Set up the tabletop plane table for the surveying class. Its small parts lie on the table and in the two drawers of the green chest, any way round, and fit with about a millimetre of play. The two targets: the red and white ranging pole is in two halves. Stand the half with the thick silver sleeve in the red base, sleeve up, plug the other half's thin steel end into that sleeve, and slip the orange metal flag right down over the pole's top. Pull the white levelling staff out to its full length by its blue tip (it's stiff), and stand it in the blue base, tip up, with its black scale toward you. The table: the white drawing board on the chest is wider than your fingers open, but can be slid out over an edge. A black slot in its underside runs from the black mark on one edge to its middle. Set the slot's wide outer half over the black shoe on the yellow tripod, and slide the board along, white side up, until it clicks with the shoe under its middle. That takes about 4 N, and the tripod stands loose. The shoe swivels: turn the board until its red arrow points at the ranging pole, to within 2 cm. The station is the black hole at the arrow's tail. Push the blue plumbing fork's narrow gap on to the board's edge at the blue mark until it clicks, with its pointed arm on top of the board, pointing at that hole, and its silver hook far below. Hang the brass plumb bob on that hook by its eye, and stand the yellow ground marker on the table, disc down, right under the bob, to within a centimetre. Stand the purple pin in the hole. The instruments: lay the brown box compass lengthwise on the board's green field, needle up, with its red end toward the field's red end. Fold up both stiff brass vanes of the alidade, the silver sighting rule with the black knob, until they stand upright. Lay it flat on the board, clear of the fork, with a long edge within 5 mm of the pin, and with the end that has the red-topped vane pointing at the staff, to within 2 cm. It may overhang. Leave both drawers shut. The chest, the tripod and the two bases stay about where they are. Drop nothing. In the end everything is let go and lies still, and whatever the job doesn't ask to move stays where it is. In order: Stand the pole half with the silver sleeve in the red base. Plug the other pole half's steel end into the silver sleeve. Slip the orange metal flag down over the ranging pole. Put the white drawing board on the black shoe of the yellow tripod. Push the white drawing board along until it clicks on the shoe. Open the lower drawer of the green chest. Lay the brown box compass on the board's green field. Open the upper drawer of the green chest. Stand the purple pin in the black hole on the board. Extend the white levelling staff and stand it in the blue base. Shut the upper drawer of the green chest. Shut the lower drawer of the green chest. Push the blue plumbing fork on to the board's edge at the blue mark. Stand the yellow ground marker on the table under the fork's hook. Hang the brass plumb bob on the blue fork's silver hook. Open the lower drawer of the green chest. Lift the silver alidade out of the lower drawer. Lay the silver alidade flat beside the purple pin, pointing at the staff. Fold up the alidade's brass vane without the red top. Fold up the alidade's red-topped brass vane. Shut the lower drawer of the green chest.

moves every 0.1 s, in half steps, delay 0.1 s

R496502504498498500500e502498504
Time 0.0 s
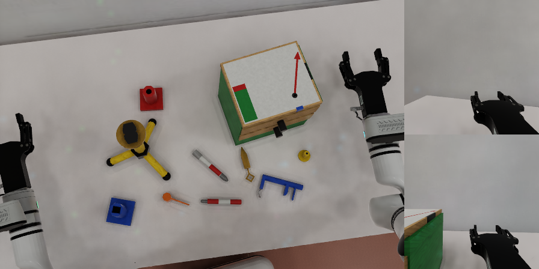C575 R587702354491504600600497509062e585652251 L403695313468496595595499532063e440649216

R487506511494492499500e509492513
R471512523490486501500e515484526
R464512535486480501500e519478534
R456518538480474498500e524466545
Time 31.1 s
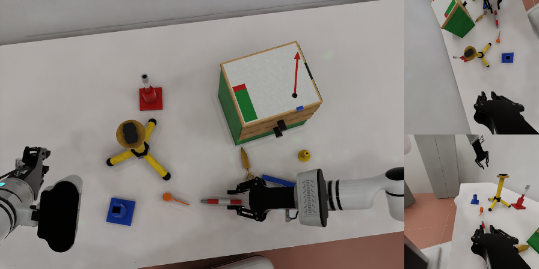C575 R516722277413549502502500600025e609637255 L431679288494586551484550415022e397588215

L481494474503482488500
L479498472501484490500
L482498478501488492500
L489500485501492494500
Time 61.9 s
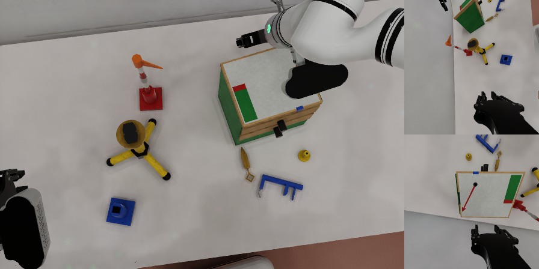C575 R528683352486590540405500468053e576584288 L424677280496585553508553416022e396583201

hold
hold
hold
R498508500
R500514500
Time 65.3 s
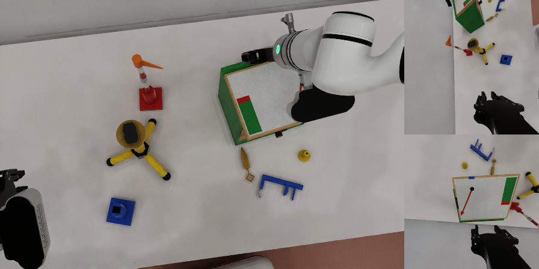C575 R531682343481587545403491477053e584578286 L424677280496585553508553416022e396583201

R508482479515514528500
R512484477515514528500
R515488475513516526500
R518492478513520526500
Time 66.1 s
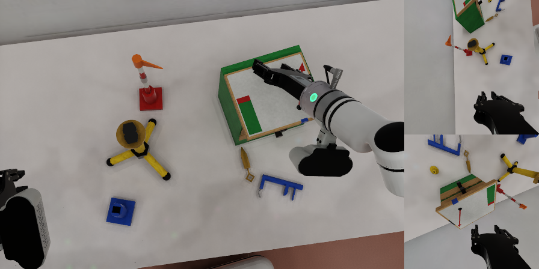C575 R534676332464563569412453496053e608596277 L424677280496585553508553416022e396583201

R511498467511520529500
R511498467513518529500
R512500465513518531500
R512502461513520531500
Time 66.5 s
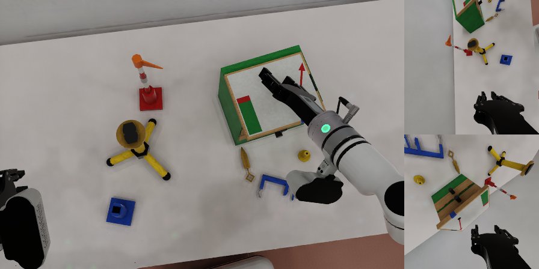C575 R535674326461547579424435501053e615614267 L424677280496585553508553416022e396583201

R512504461511520529500
R512504461513518529500
R514502463515518530500e504574400
R514504461513518529500
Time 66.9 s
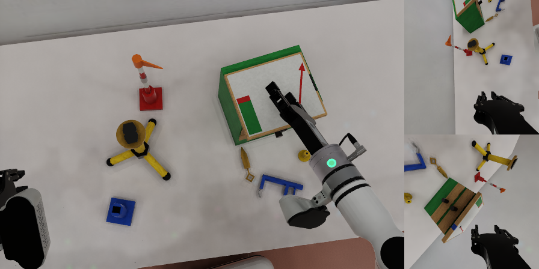C575 R537673319463529588441419502053e617631250 L424677280496585553508553416022e396583201

R512504459513516529500
R514506459515516530500
R514508459517516528500
R511512455517516528500
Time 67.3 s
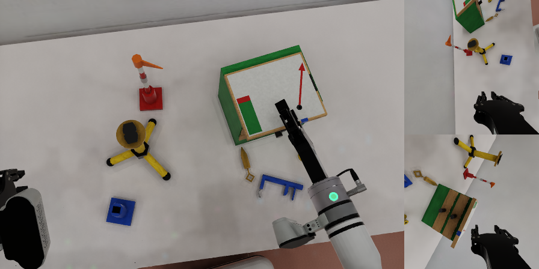C575 R539674310468511594462408498053e613642235 L424677280496585553508553416022e396583201

R509512453517516528500
R502526458513516528500
R498538466509516529500
R486544480501512526500
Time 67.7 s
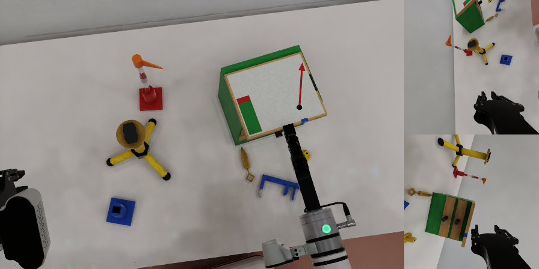C575 R540679302478496597483402492053e603650225 L424677280496585553508553416022e396583201

R479542492496510518500
R482536498495508514500
R488530501495508512500
R496518502498504504500
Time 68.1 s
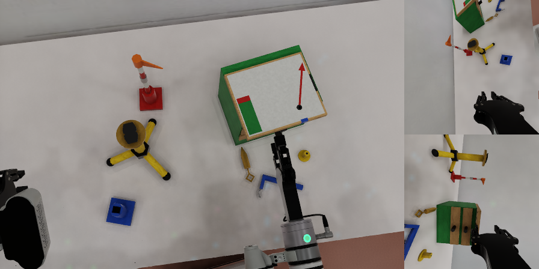C575 R536686300483497599495400496053e592655222 L424677280496585553508553416022e396583201

R494512503498504504500
R491512505
R489510505500502504500
R491510505498502504500
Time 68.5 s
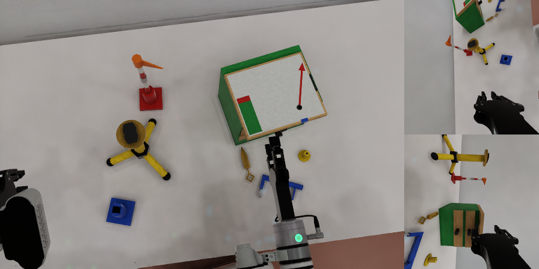C575 R534689301485498599498400498053e588656222 L424677280496585553508553416022e396583201

R491510507
R489510507498502502500
R491512505
R496508504
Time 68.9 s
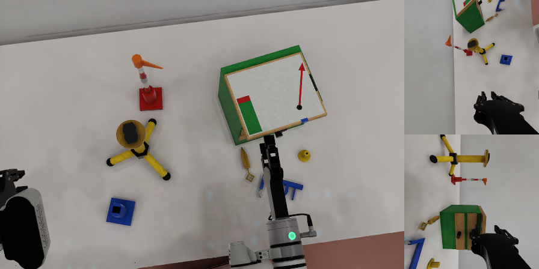C575 R532690302486499599500400499053e585657222 L424677280496585553508553416022e396583201

R502504502
R504502502
R504502502
R504502502
R504502502
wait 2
R501502506500500500473
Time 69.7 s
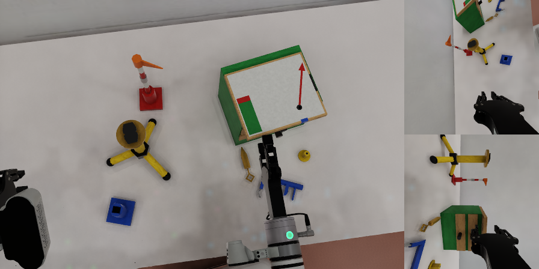C575 R532691302486499599500400499053e584657223 L424677280496585553508553416022e396583201

R501500512500500500473
R498500518500500500483
R496500520
R497498512
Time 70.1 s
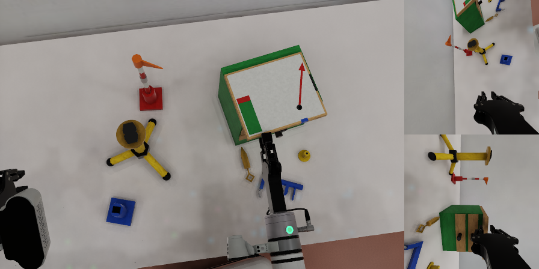C575 R532691305487499599499400499027e584657224 L424677280496585553508553416022e396583201

R497500510
R497500512
R497500514
R497500510
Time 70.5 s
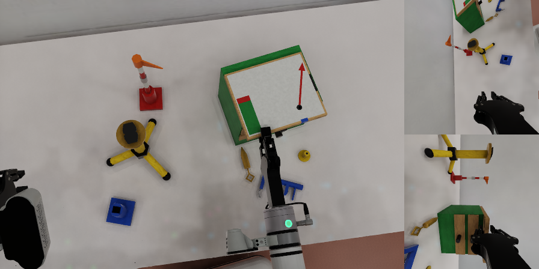C575 R531691308486499599499400499027e584657226 L424677280496585553508553416022e396583201

R497498510e500500520
R497498512e500500522
R497496508
hold
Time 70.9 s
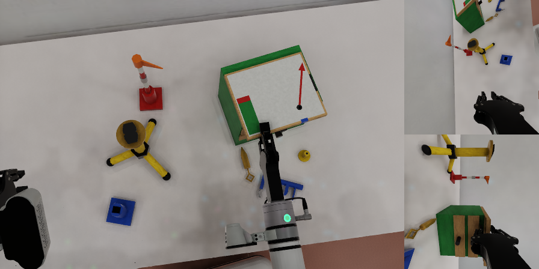C575 R531691309486499599499400499027e584657228 L424677280496585553508553416022e396583201

hold
hold
R502498500500500502473
R502500500500500502473
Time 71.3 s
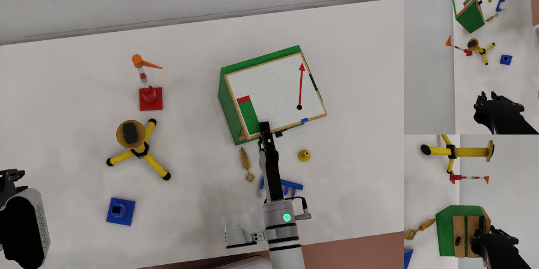C575 R531691309486499599500400499015e584657228 L424677280496585553508553416022e396583201

R500500500500500500485
R498500500500500500489
R500500500500500500489
R500500500500500500489
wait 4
R500494500 L508506505505496492518
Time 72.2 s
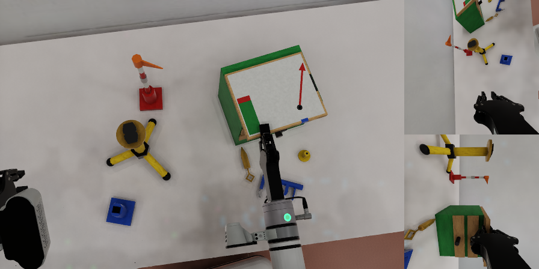C575 R531691309487499599500400499012e584657228 L424677280496585553508553416022e395584200

R500488500 L517512510508492485518
R500476500 L527520511510490477511
R500468500 L533522513515490471500
R498462498500498502490 L535526512515488469500
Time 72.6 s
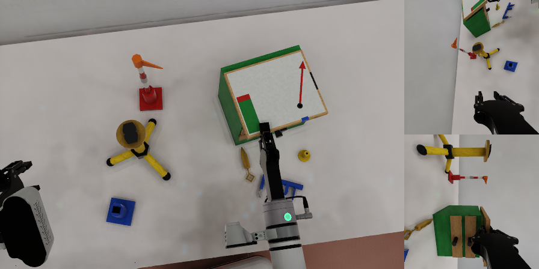C575 R531687309486500599499400499012e587657229 L429680283505580560521558421040e395591196

R498460496500494502490 L535528512513488469500
R483472486500482500490 L537528514511490467500
R470486479502470500490e545482535 L537526516512490465500
R460492476502464500490e545478547 L537524514510490465500
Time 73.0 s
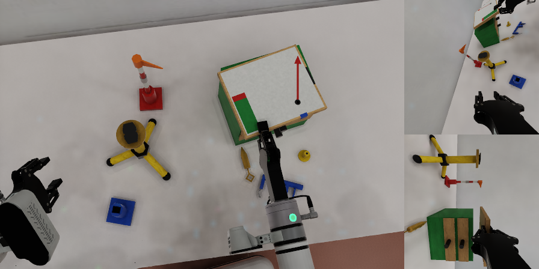C575 R526682306474500597501400500012e594654232 L436685286517571568540558429040e397602189

R462492480502462498490 L537524514510490465500
R460494478502462498490 L537522516509492467500
R458492478504462498490 L537524514508492465500
R456492477502460500490 L536520518508494465500
